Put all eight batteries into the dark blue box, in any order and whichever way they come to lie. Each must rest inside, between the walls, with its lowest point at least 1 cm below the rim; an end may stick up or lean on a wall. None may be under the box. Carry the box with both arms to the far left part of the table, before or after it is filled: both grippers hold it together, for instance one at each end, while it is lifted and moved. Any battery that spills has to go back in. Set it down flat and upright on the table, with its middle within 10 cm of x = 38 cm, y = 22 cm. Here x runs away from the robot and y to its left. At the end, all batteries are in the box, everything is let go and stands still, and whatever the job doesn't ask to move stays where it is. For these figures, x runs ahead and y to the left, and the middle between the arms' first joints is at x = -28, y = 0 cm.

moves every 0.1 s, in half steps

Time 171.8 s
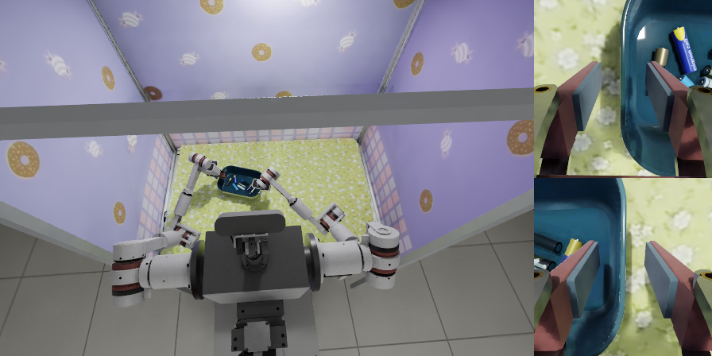C560 R490812421497590544597514478036e562779354 L433812436519595523596486477036e396779345

Re507496509
hold
hold
hold
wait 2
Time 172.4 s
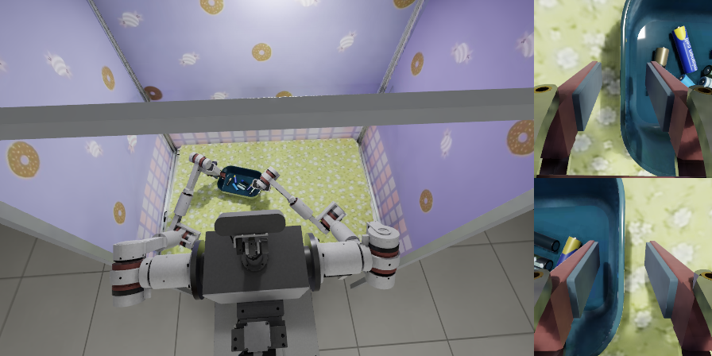C560 R490812421497590544597514478036e563779355 L433812436519595523596486477036e396779345

R500500500500500500464 L500500500500500500463
R500500500500500500464 L498502500500500500463
R500500500500500500475 L500500500500500500475
R500500500500500500494 L500500500500500500494
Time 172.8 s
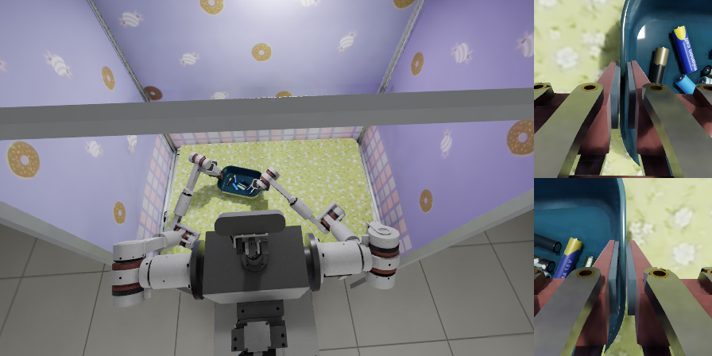C560 R490812422497590544596515477005e563779355 L433812436519595523596486478005e396779345

L500500500500502500495
L500500500500500500495
hold
R496484504 L496484504
R491468507 L489468507
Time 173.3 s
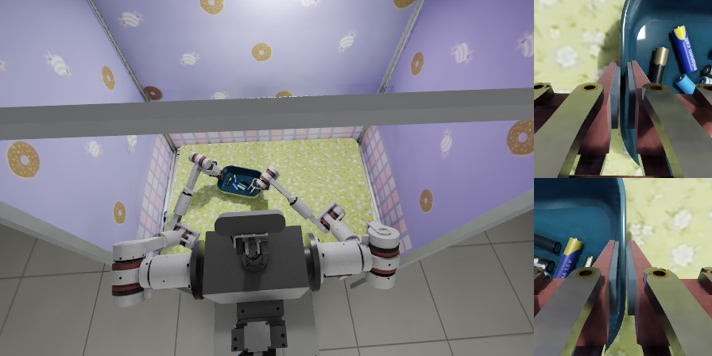C560 R490811422497590544596514478005e562778356 L433811436519595522597486478005e395778346

R468460528 L468460528
R447458544 L447460542
R432468553 L432468553
R426480559 L426480561
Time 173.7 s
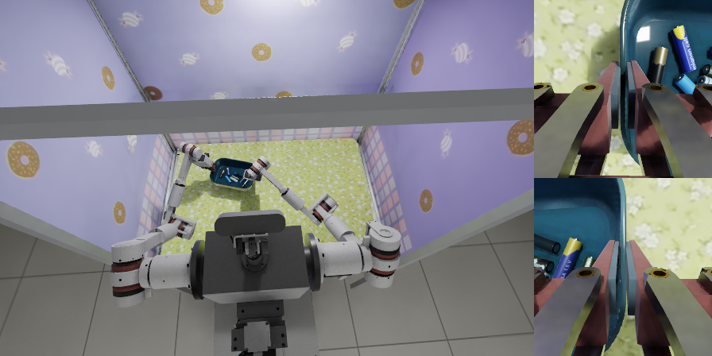C560 R478804432497590544597514478005e552769362 L421804445519595523597486479005e390772354

R426494559e443440536 L422494561
R428502557e444438532 L424502559
R438510550 L434512552
R447518542 L443520544
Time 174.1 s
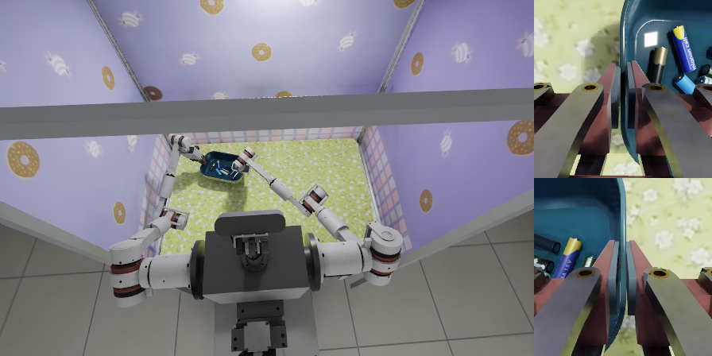C560 R464806443497590544597514478005e541758368 L407806456520595523597485478005e383766359

R462526529 L458528529
R475530518 L473532520
R487528509 L485528509
R496522502 L494520502
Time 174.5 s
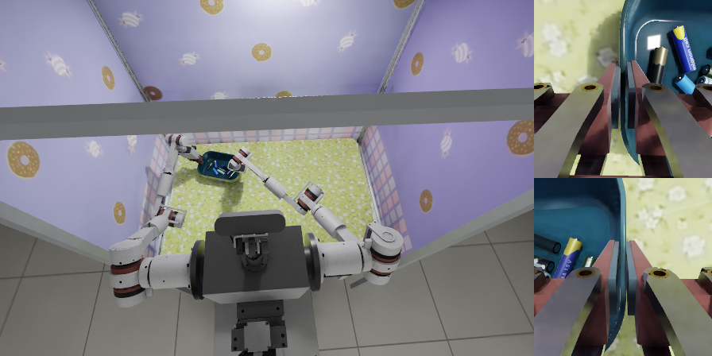C560 R460811447497590544597514478005e536755368 L403811460520595523597485479005e381764360

R500510500 L498512500
hold
hold
hold
R500500500500502500533 L500500500500502500533
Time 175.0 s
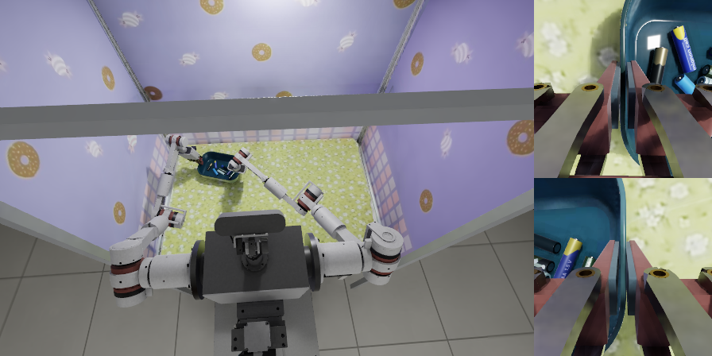C560 R460812447497590544596514478007e536755367 L402812460520595523596486477008e381765360

R500500500500502500533 L500500500500502500533
R500502500500502500527 L500500500500498500526
R500502500500500500508 L500502500500500500507
R502488496 L498488498
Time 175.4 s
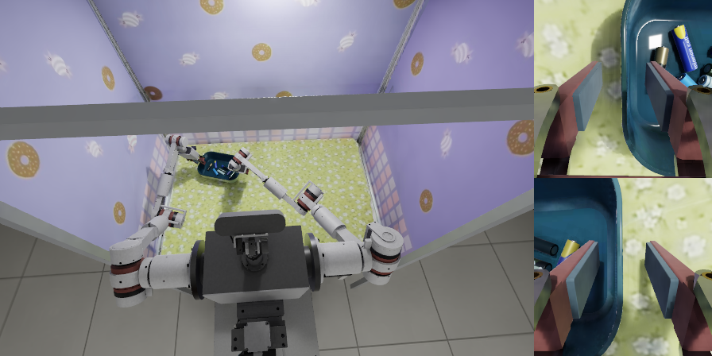C560 R460812447498590544596514478036e536755367 L402812460519595523596486477036e380764360

R503474490 L496474496
R509456483 L499458490
R516444473 L499446482
R526442466 L508444472
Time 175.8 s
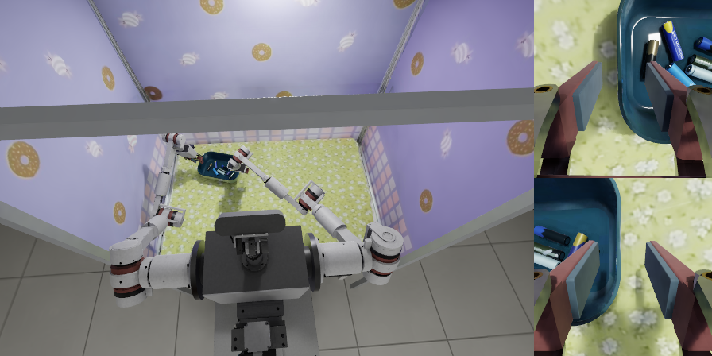C560 R461803443497589545597514478036e537755368 L401805457519596522596486477036e380764360

R533446462 L514446465
R530464470 L516460469
R524478478 L514476475
R513492489 L507490486
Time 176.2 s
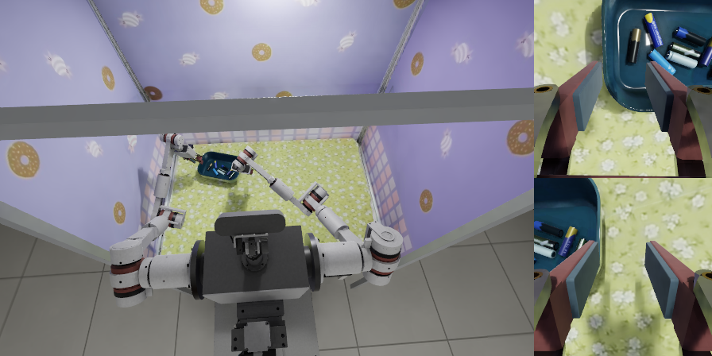C560 R467794436497589545597514478036e542759368 L404795451519595523596487477036e380765359

R502498496 L502498498
hold
hold
hold
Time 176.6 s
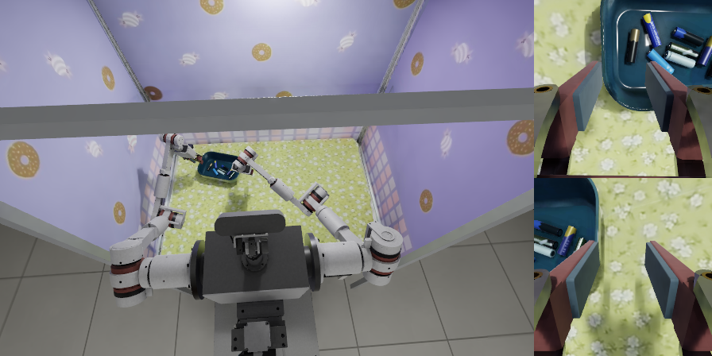C560 R468794435497589545597514478036e542759368 L404795451519595523596487477036e381765359

hold
hold
hold
hold
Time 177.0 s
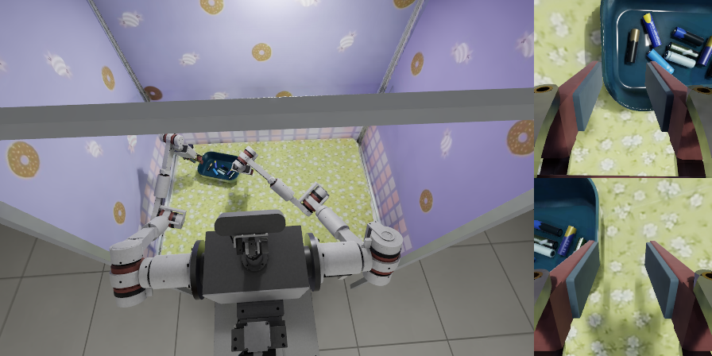C560 R468794435497589545597514478036e542759368 L404795451519595523596487477036e381765359

hold
hold
hold
hold
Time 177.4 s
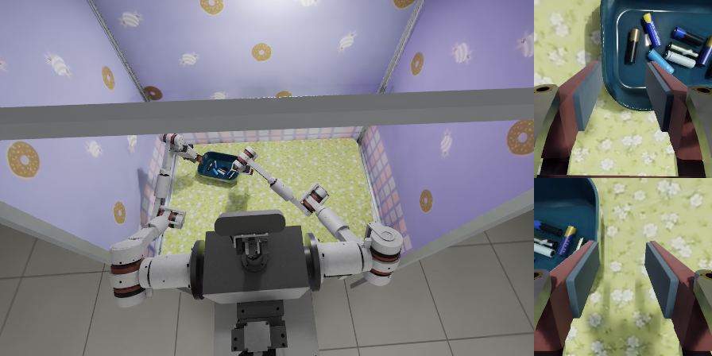C560 R468794435497589545597514478036e542759368 L404795451519595523596487477036e381765359

done
